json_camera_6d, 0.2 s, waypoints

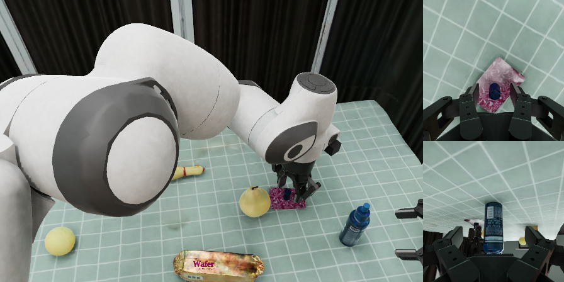R 387 190 726, -76 19 62, -33 71 -63, 85. L 190 117 857, 2 67 74, 59 59 -55, 45. Camera 755, -2 -67 -74
{"right": {"position": [0.387, 0.190, 0.726], "rotation": [0.559, 0.679, 0.477, -0.327, 0.708, -0.626], "gripper": 0.085}, "left": {"position": [0.190, 0.117, 0.857], "rotation": [0.809, -0.450, 0.379, 0.588, 0.592, -0.551], "gripper": 0.045}}

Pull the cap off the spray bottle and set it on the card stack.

{"right": {"position": [0.387, 0.190, 0.726], "rotation": [0.559, 0.679, 0.477, -0.328, 0.708, -0.625], "gripper": 0.085}, "left": {"position": [0.187, 0.075, 0.809], "rotation": [0.809, -0.447, 0.382, 0.587, 0.592, -0.552], "gripper": 0.045}}
